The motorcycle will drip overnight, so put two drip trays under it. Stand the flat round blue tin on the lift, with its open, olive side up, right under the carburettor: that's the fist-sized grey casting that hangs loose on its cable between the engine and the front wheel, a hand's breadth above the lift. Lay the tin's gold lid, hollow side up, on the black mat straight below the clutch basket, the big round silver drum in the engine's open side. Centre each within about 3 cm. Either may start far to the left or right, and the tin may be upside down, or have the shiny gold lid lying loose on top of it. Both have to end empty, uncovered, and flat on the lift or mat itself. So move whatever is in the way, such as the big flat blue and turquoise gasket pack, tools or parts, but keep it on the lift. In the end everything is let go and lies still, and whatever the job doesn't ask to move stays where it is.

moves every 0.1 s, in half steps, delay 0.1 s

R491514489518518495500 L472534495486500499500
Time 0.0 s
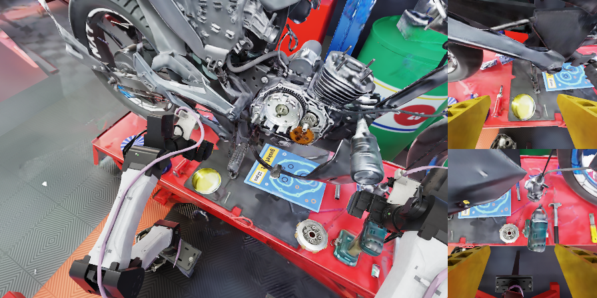C551 R595631302523587544589500454094 L476632366542554573587500451095

R482526476533534489500 L443568492472502499500
R466544471542544486500 L405594514469496501492
R464534484548546480500 L393604534471496505492
R465548519546538479500 L391600555479498507492
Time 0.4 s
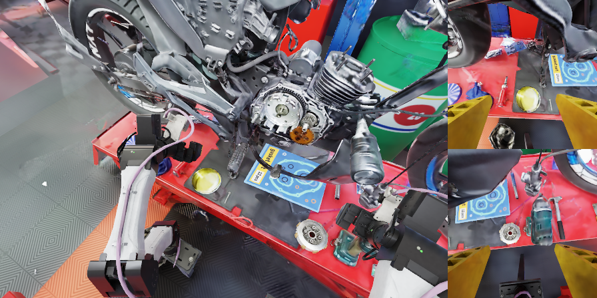C551 R591639297529583547584502445094 L466638367537560571590495457091

R468566545540534482500 L392588569486498512500
R463584573535522485500 L391576580493496513495
R457588588533516484500 L389560589500494516500
R454582599535510485495 L387556597501492515500
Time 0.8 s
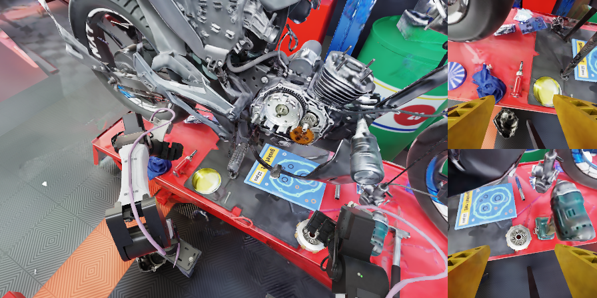C551 R579654301538573557581503441094 L447657377529574561594490467083

R452576608536504487495 L381550602501488515500
R456568611534500488500 L376542607503486519500
R455562614534498491500 L373540609503484519500
R458546614535496492500 L374544606501482515495
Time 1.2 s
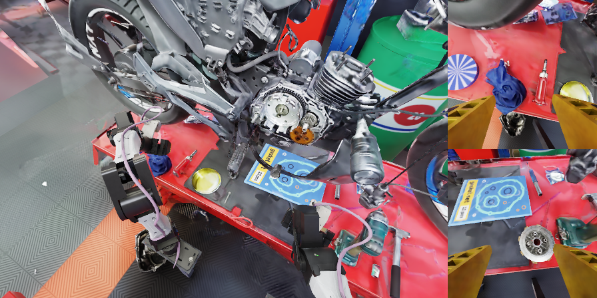C551 R568675314539568562584501446090 L430671390522579557596491475081

R459536612537496493500 L373548604499482514495
R461524613540496494500 L373550602496480514500
R461522613542496493500 L376552598495478512500
R463518612541496491500 L378554594494478510500
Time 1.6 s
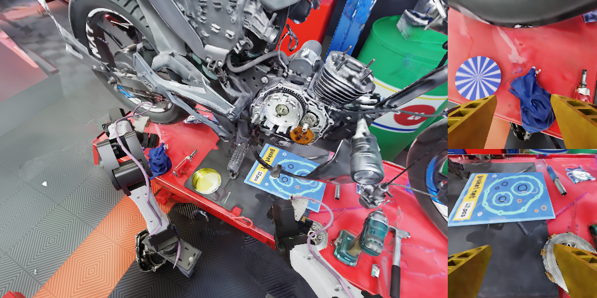C551 R559691330537563568588500452090 L409683408512583555599495485077

R464516609539496492500 L381558591492476507500
R474510585527496492500 L390556581491476505500
R483500564518498492500 L401556568489476501500
R492480543515500494500 L429538546493482499500
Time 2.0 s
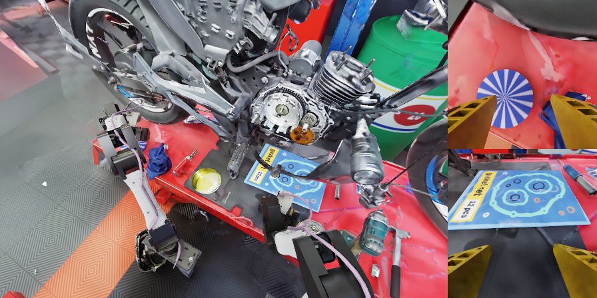C551 R554702342537557574590500456090 L392693424502584554600500496077

R497478527511500496500 L453522531495488498500
R497482515509502495500 L477510508496492497500
R500488512507502496500 L487504501496496497500
R499490510504502495500 L493506495
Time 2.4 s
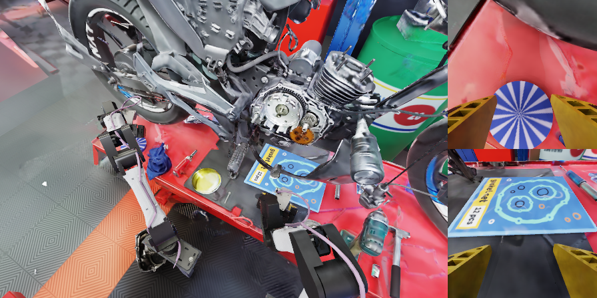C551 R554701345536553576590502456090 L385696430499585553600501501077

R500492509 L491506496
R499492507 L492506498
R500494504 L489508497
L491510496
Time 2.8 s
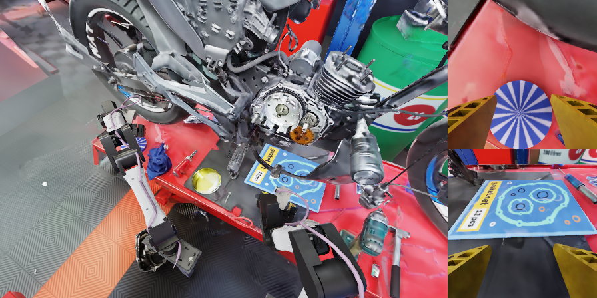C551 R553700346538552577590501456090 L385696430499585553600500501077

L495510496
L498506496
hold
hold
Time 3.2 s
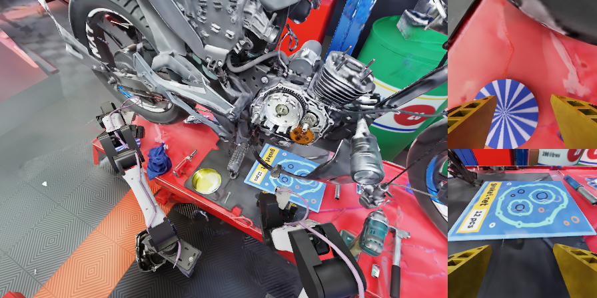C551 R554700346538551577589500455090 L384697429500586552600499502077

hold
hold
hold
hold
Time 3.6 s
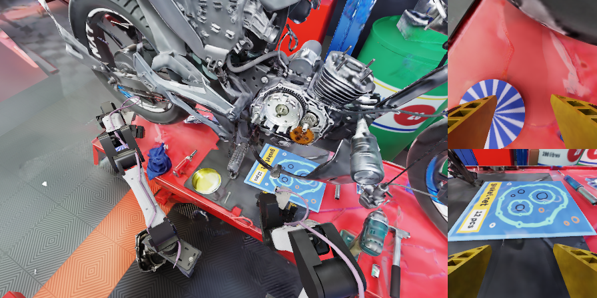C551 R554700346538551577589500455090 L384697429500586552600499502077

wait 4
R508506514518496499500 L463500527513496502500
R517512527535494497500 L424504553523494501500
R521532522528494496500 L400514567530492501500
R523538513516496496500 L396526560530490500500
R518514520511496499500 L434544541520494498500
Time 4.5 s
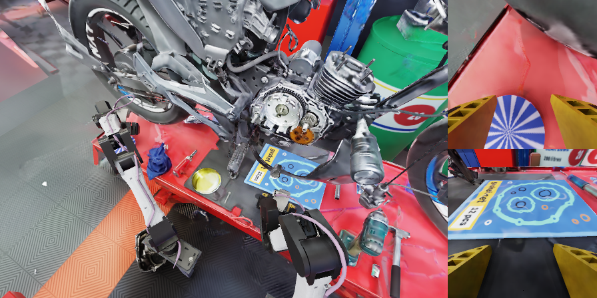C551 R555706348538545581590501457090 L373698437495580560600501506077

R516512521503496501500 L470548537513498499500
R520512528 L499540523509502500500
R524514530494496501500 L506526515507504501500
R526514536492496502500 L510506497507504501500
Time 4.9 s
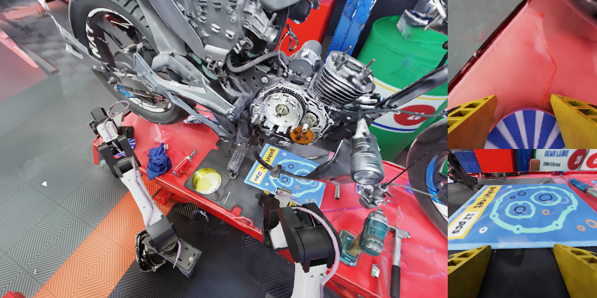C551 R558707353538541583590502457090 L365706440493578563599501510077

R528516539491494500500 L512496480507504501500
R532516546491494500500 L514490467504504500500
R534520550491494500500 L512484464
R535520551489496501500 L507484462
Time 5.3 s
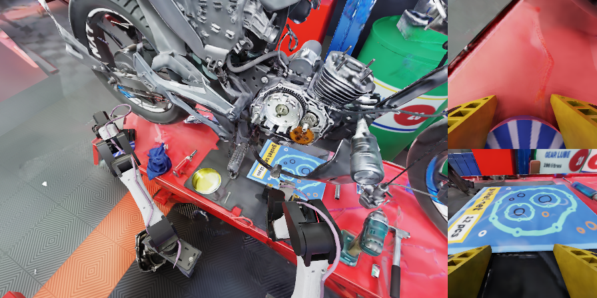C551 R561706360538540583590503457090 L367709438494576564600500509076

R534522550489496501500 L505484459
R535524547488496500500 L503484460
R534524545488494500500 L505484459
R531522535489496501500 L505486463500504500500
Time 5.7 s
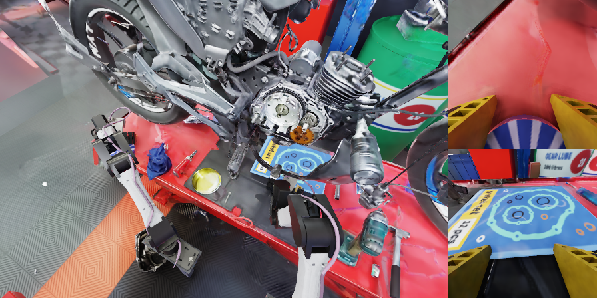C551 R567706370539540583590503457090 L368709432494576564600500510076

R526520527492496502500 L506488465
R516522512492496502500 L505488477
R508522502492496502500 L506488483
R482504455492498502500 L508454482497504499500
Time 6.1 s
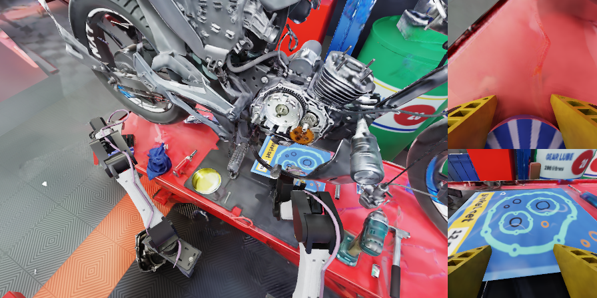C551 R571705377539540583590502457090 L368708428494576564600499510076

R461486412494502501500 L513422477496504497500
R442480374493502499500 L510408472497504499500
R427472367 L500396475505504504500
R443470408502502504500 L494408485508504507500
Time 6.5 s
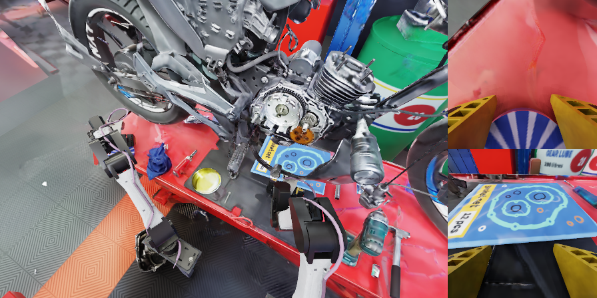C551 R564705363538544582591499459090 L370705425497579561599497510076

R465472444506504506500 L495432491508504507500
R491478475506506506500 L502458495505506504500
R504490482503508505500 L505470497504506503500
R510494485500508504500 L505470497504506503500
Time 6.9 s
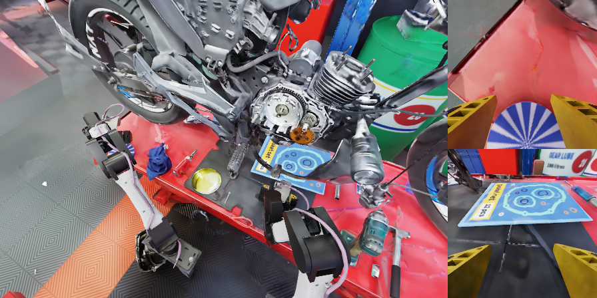C551 R557702356536543583592500460090 L369699424495578563599499510076

R508496486500506504500 L504470498505506504500
R507496487 L502470499505504504500
R505494488 L502472499504504503500
R506494490 L502484499
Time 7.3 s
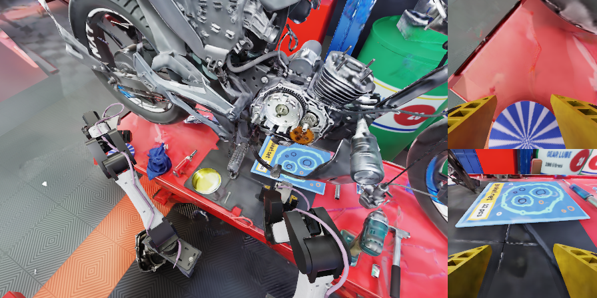C551 R557702355537543582591500459090 L369697424495577563600499508076

R505496493
R503500496 L501508497
R504502498 L499508498
R502502499 L500508500
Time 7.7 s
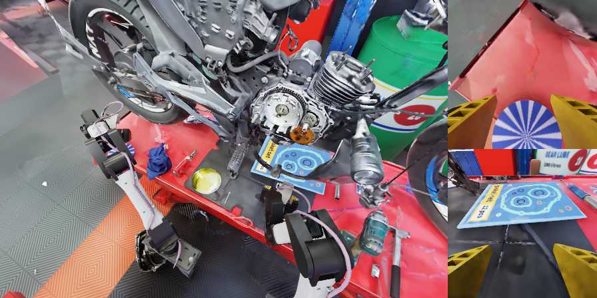C551 R557701354538543582591502458090 L369694424495577564600500507076

L500506500
L498506501
L498506501
L498506501
L498506501
L498506501
R508512539502496499500 L496494489510512522500
R516524578504492498500 L491484475519526547500
R517534593504490498500 L495474453525542571495
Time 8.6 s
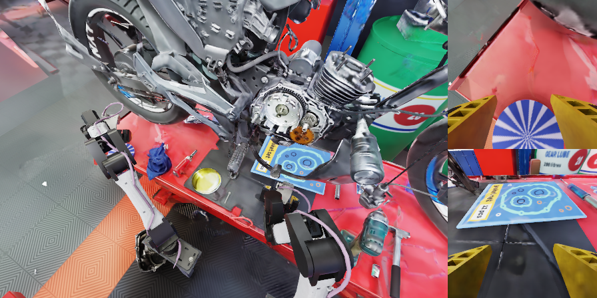C551 R558701356538543582590502457090 L370696422495576564600502505076

R517536584504490498500 L490440448534554591495
R508530552502490499500 L489416447542568609492
R502522538502492499500 L494410444543576620494
R505514534502492499500 L504422436542582625492
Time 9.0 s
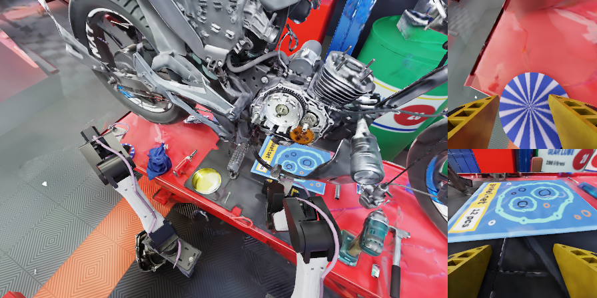C551 R562707366538543582591501458090 L372697409489567573592535482068

R508512535499494498500 L512436430537584626495
R513512536499494498500 L513452433534580623493
R516512537497494499500 L514460438533574621495
R515516535496494500500 L510490460527560606500
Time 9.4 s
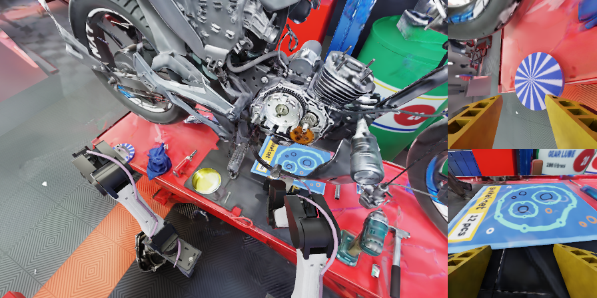C551 R564706370538541583591502458090 L372693394488549586552577463059

R515520535495492498500 L508520477520544594500
R514522533493492499500 L506546499516530566500
R514524533493492499500 L508576502509518541500
R512522530495494498500 L511574499503510519500
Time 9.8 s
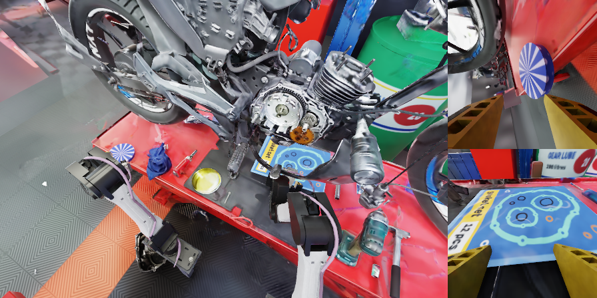C551 R567705375538541583591502458090 L372698390490537592510593464058

R509522525495494498500 L511560494502504508500
R502522517495494498500 L509534495
R500522512495494498500 L509520495
R499522510495494498500 L510512497
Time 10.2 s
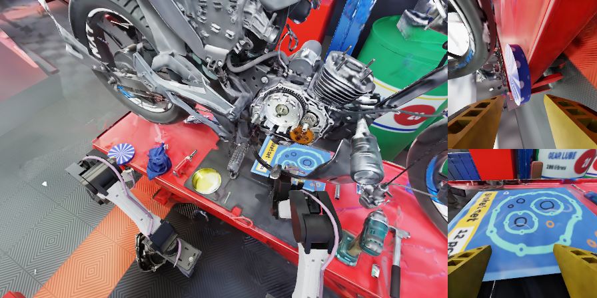C551 R569705377538541583591502458090 L372706390490536593504593465058

R498522508495494498500 L511512496
R498522508496494500500 L513514495
R498522508496494500500 L513516495
R497520506496494500500 L511516496
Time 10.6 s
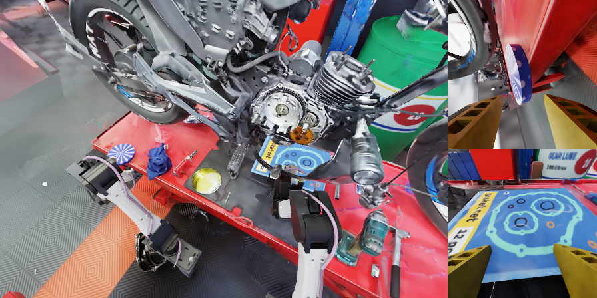C551 R569705378538541583591502458090 L372706390490535593503594465058

R498520501496496500500 L508512498
R496520497496498500500 L504506498
R497520495494498501500
R496520493494498501500
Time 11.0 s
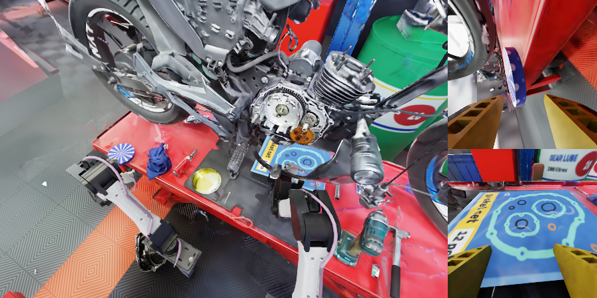C551 R569705379537539584591502459090 L373707389490535593504594465058

R496518493492498502500
R496518493494498501500
R496518493494498501500
R496518493494498501500
R496518493494500501500
R498516492494500501500
R496516493494498501500
R496514493
R497514495
R497514495
R497514495
R497512495
R497512495
R497512495
R497512495
R497512495
R497512495
R489496483501498497488 L496500523
R479478475509498495488 L493500545503498501500
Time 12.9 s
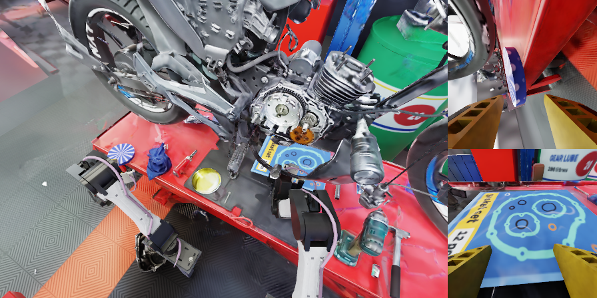C551 R569706379537539584591502459088 L373708389490535593504594465058

R462490448499496498466 L491500555504500503493
R446502427485494501472 L490494556505498504493
R446510431478494505465 L489488534503498505460
R457516443476498506479 L487486514503496505460
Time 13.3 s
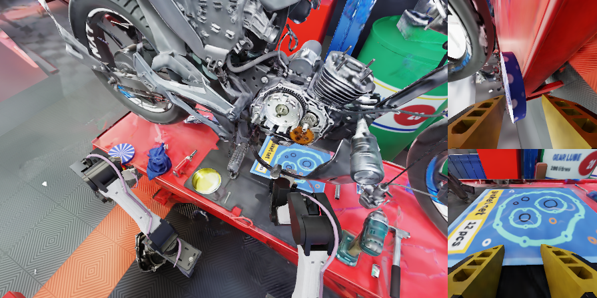C551 R564706372533540585593502463047 L374710395493535593505594465043

R478524473483502502488 L486488503501496506466
R490532490490502503500 L495508496495494498478
R502528504492502502500 L495508496495494498479
R507524512492502502500 L495508496495494498479
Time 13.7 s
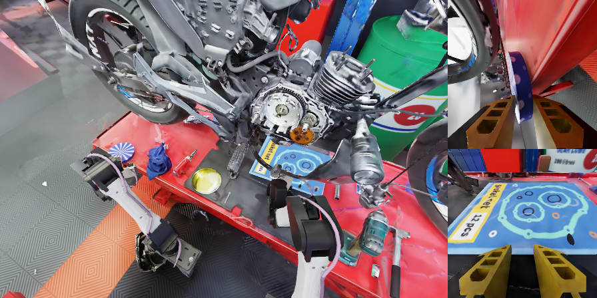C551 R561706369531545584593502464032 L373707397493531595502595469022

R512526514489502501500 L495508496495494498490
R517526514489502501500 L495508496495494498490
R517526514489500501500 L497480495493494495490
R521526513488500500500 L502454495492496493490
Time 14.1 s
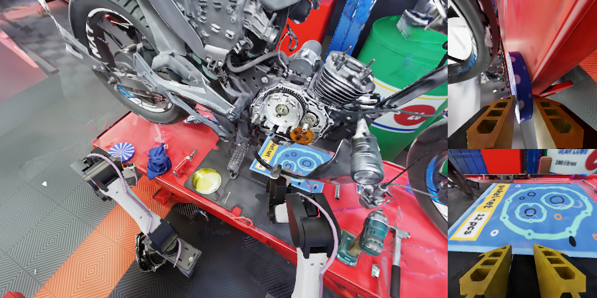C551 R561706374531543585593503465031 L373707397493532595502595468022

R523526513488502500500 L509430500493494495490
R525526512487502498500 L514416508495496498490
R526528511487502498500 L530422525498498501481
R528528510487504498500 L543430540500500500483
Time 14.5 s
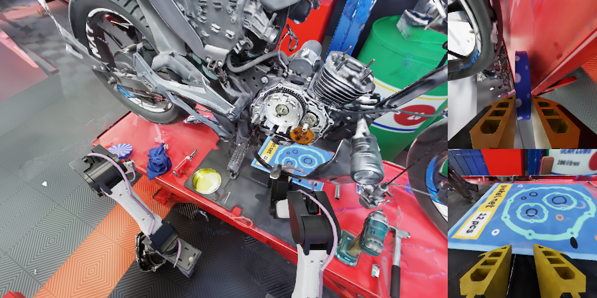C551 R563706379529543585594504466031 L373698396489535593505594465017

R529526507487504498500 L544442542503502501484
R527524503489506497500 L534442536507504505484
R523524496489506497500 L513444523511502508490
R522524495490506499500 L500450512511500508490
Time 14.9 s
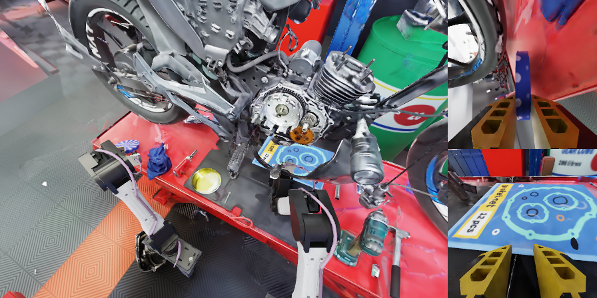C551 R565706381529543585594503466031 L380695402492539592507592462017

R521524493488506500500 L499452510509502509490
R520524491488506500500 L499452510510502510490
R520524491488506500500 L500450512512504509490
R520524491488506500500 L498450513513504511490
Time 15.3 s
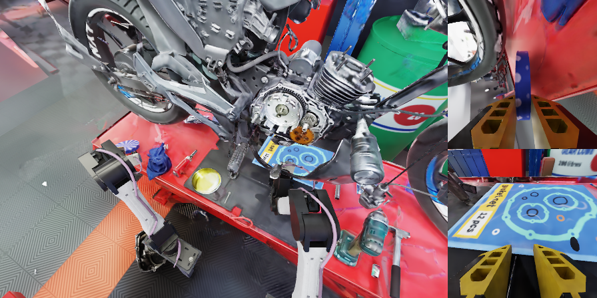C551 R565706382529543585594503466031 L380695402491540591509592461017

R520524491488506500500 L500454512513504511490
R520524491488506500500 L500464512509504509490
R522524490488506500500 L502478508507504505490
R520524491488506500500 L503488505
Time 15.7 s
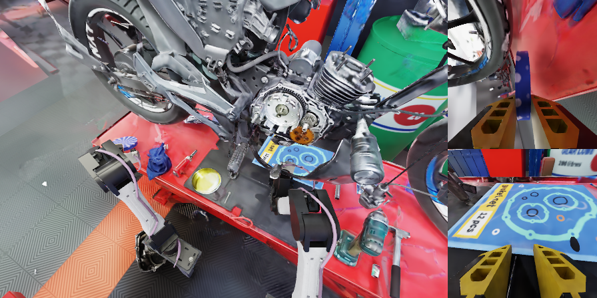C551 R565706382529543585594503466031 L380690402489536593505593465017

R520524491488506500500 L500494504
R520524491488506500500 L502498504
R520524491488506500500
R520524491488506500500
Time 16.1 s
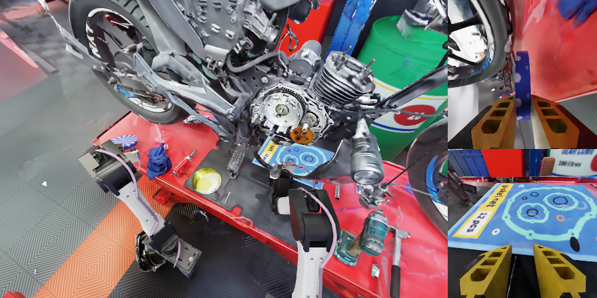C551 R565706382529543585594503466031 L380689403490534594504594466017

R520524491488506500500
R520524491488506500500
R500498463502504495500 L504494498502490478490
R480472438516504491500 L509486495504482454490
R453462402514496492500 L516476491508472427490
R432452389511490494500 L525470486509464408490
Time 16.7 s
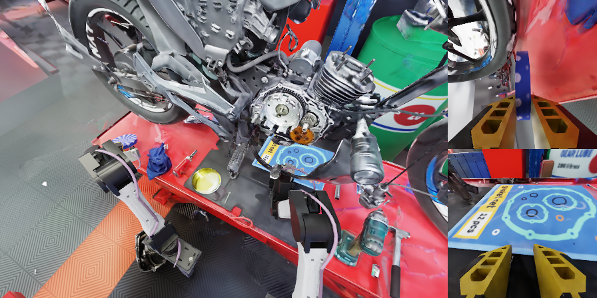C551 R564706376529541587594503467031 L380687403490533594516594469017

R425438402521488493500 L531474481510456385490
R500500500500500500500 L500500500500500500490
R500500500500500500500 L500500500500500500490
R520502544 L496512502497504511490
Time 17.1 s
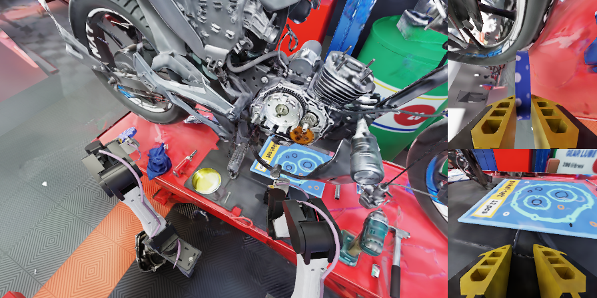C551 R556707363524542588596501474031 L384679403490529595545587478017

R519502540 L499510498
R517502511 L499510498
R525506512497506499500 L499510498
R523506508497506499500 L499510498
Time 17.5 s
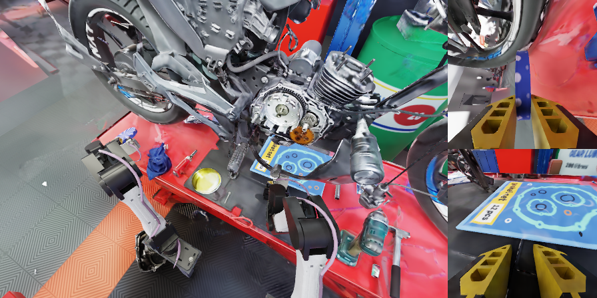C551 R556707368522541588597502475031 L384680403491529595542588477017

R521506505497508499500 L499510498
R520506498497508499500 L499510498
R519506497496508497500 L499510498
R519506497496508497500 L499510498
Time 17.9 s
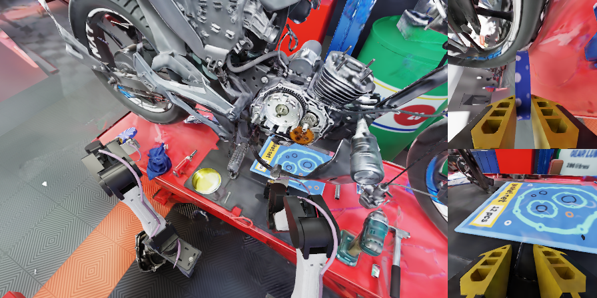C551 R556707369521541589597502476031 L384680403491529595542588477017

R535520497486524499500 L503506494499490478490
R548534496472538499500 L509502491502482453490
R553530505476536502500 L515498485502472426490
R550528504482528501500 L522492481503464407490
R548526503487518501500 L527478478507456389490
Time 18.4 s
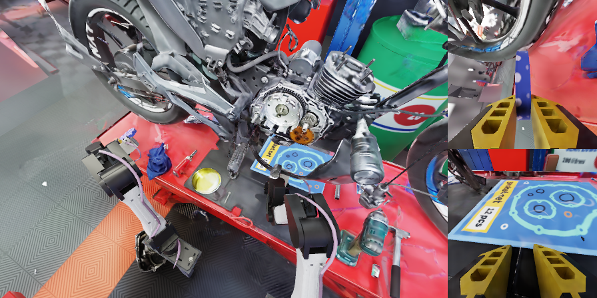C551 R558707373527545585595502469031 L384681402490531594562576482017

R550524507490514499500 L531472478509450376490
R553524510490514499500 L533476477512448368490
R553524510490512499500 L532482475513448365490
R551524510490512499500 L536490474514448364490
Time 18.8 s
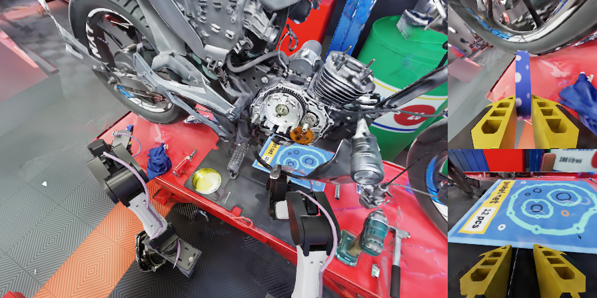C551 R562707377529545584594503466031 L389676400488532594595531502017

R550526511490510499500 L538490474517448365490
R545524507489512497500 L541492475520446366490
R543522504491512496500 L541490475522446367490
R536522494491510496500 L540490473523444368490
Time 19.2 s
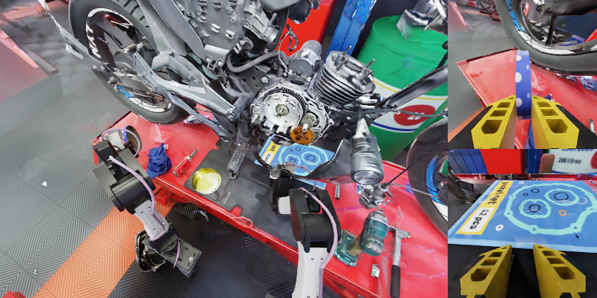C551 R565707381530545584594503466031 L396675396487534593591466525017

R532522492490510499500 L538488474524442370490
R533496493506512494500 L536484478526444376490
R533470498520512491500 L532484480526444381490
R533458498527512487500 L524484482522452399490
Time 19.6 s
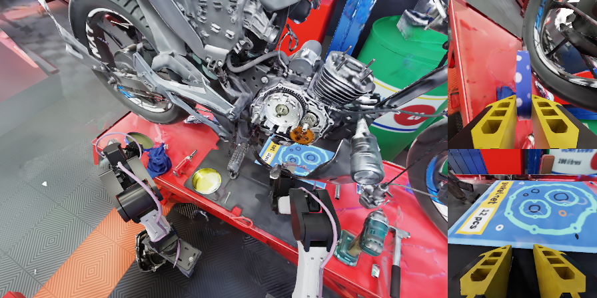C551 R566707382530545584594503466031 L404676393486536592550422538017

R531446499532512487500 L520486482519458414490
R531450499527514487500 L509486488516470441490
R529456498521514488500 L506490490510480460490
R528456501519514489500 L502494495506486478490
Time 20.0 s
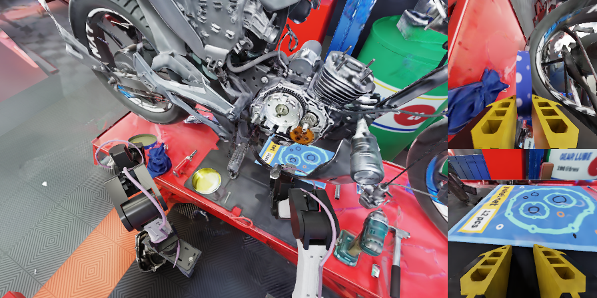C551 R566707381529539587594503467031 L409674391484535592503407536017

R529456502518514490500 L500494496504490491490
R515452469516514491500 L499494494502494499490
R501448436515514494500 L497494495
R488450415509510495500 L496494493502496504490
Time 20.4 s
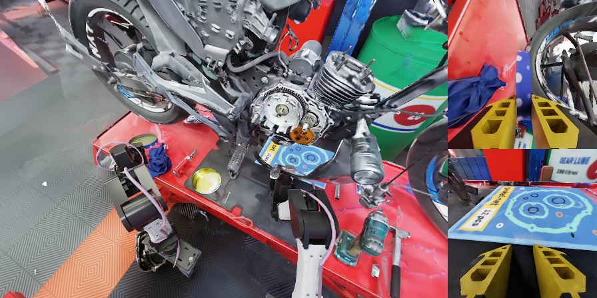C551 R566707378530537588595501468031 L409674391484535592491406534017

R481450419504508500500 L497494495500496504490
R481448444506506499500 L497496495
R484446463509506500500 L498496496
R497446486512508498500
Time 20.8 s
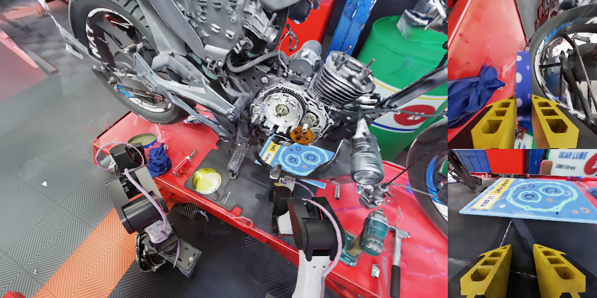C551 R562707364528541586595500469031 L409673391483534592492406533017

R504446498515508499500
R508446507517508498500
R508444507517508498500
R508444507517508498500
R507444508517508498500
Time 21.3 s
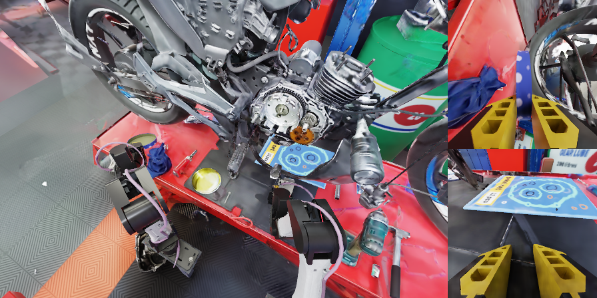C551 R561707362528543586595500469031 L409673390482534592492406533017

R508448510517508498500
R509450516517508498500
R508450518520506498500
R506452519518506499500
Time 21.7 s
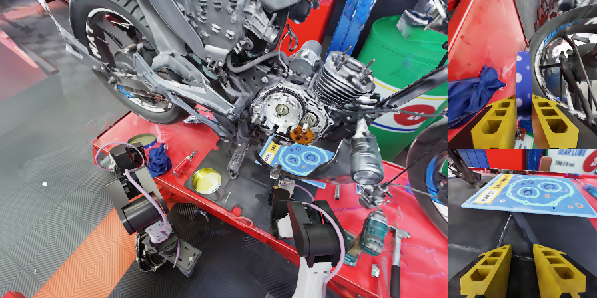C551 R561707361529544585595498468031 L409673390482534592492406533017

R502458520516504500500
R500466516514502501500
R499476514512500500500
R499486510507498501500
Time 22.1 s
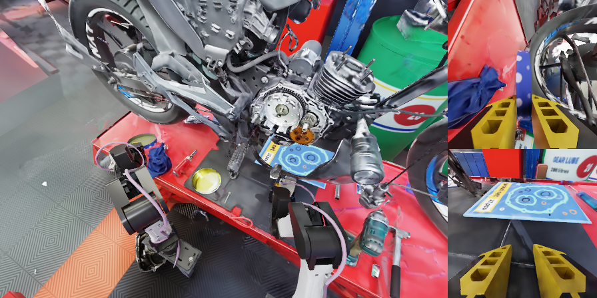C551 R562703362532540586594499465031 L409673390482534592492406534017

R498492508
R497500504
R498502501
R499506498
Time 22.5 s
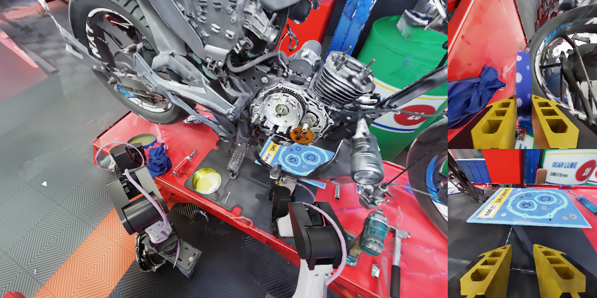C551 R562700363532536587594500465031 L409673390482535592492406534017

R499506498
R499506498
R499506498
R499506498
R499506498
R501506497
R501506497
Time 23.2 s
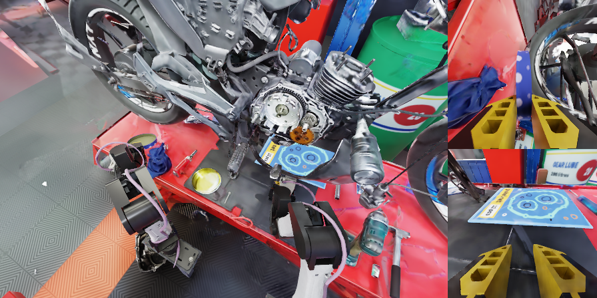C551 R562700363531536588594501466031 L409673390482535592492406534017

R501504497
R474496464498494501500
R446488431499488498500
R407480410499488498500
